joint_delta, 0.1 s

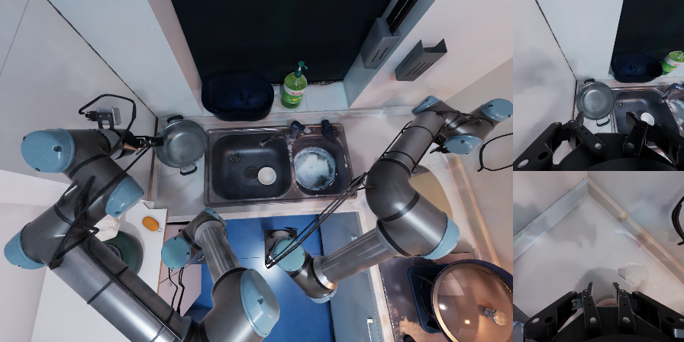R joints -135 -134 -54 -77 84 -181, 458 -899 170, -1 -14 -99, -69 -71 11, 44. L joints -45 -53 -112 -85 70 -138, 373 271 416, 48 0 -88, 0 -100 0, 88. Camera 106 -89 990, 27 0 -96, 1 -100 0

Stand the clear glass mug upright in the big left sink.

R441429590478510461501
